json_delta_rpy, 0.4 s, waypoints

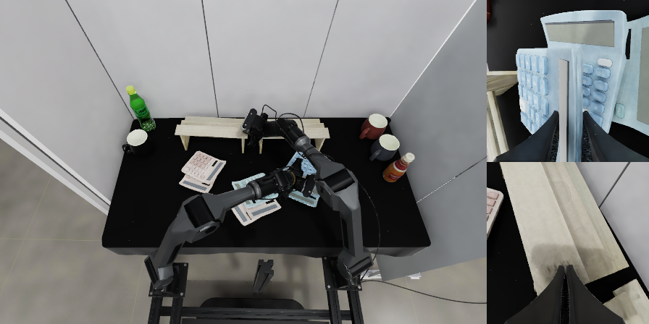R 505 16 131, 45 59 -67, 88 -43 21, 0. L 312 -172 100, 44 -47 -77, -70 36 -62, 18. Camera -128 41 985, 50 -1 -87, -3 -100 -1

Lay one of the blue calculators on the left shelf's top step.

{"right": {"position": {"x": -4.3, "y": -1.2, "z": -14.7}, "rotation": {"roll": -1.5, "pitch": 1.9, "yaw": 0.5}}, "left": {"position": {"x": -8.3, "y": 25.4, "z": 5.5}, "rotation": {"roll": 1.8, "pitch": 0.6, "yaw": 1.8}, "grip": 0.00}}
